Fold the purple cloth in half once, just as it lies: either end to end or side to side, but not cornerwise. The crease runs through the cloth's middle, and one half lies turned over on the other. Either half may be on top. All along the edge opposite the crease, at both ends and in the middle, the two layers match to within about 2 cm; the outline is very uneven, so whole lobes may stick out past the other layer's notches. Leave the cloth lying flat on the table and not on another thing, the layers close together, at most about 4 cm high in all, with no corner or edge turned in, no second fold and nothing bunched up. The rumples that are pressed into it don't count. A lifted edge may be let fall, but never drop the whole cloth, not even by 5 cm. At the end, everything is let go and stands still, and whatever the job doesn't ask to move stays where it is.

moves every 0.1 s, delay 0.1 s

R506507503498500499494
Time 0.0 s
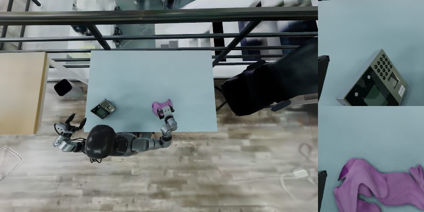C582 R510694277468562572592504538082e512690211 L369673258533527591594498467082e368695200

R513514506497500498494
R521523510495500496485
R526528512494500495488
R523525511494500495493
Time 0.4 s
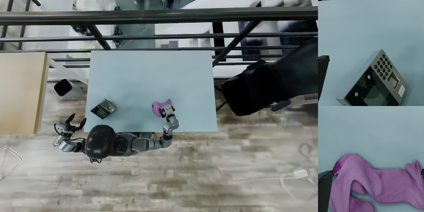C582 R514700279468565569592505539069e512690212 L369673258533527591594498467082e368695200

R523526511494500495485
R523529511494500494486e504493507
R525532511494500494492e504494510
R521533510494499495489
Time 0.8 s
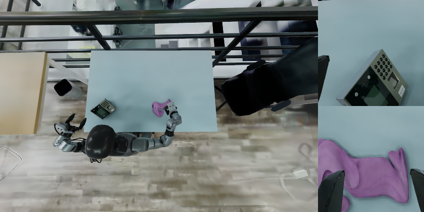C582 R522710283472572563592503538052e513689215 L369673258533527591594498467082e368695200

R516531510495499496490
R516527507495500495494
R514522505496500495500
R510514503497500496500
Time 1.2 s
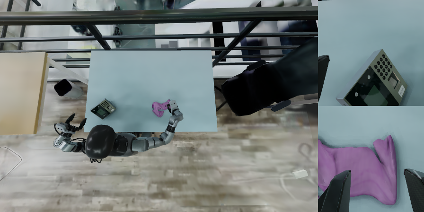C582 R527721287474577558592502539042e513688219 L369673258533527591594498467082e368695200

R508511503498500497500
R506510503498500497500
R506509504499500497500
R504507503
